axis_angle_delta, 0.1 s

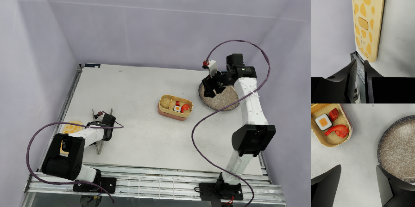R 437 -233 230, 40 45 -80, 76 -65 1, 61. L 202 420 59, 21 85 -49, -1 -50 -87, 14. Camera -123 32 950, 54 0 -84, 5 -100 3

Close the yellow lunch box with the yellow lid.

right position: -0.2 -0.5 0.2; rotation: 0.56 0.72 -0.41 0.8; gripper: 6.1
left gripper: 1.4
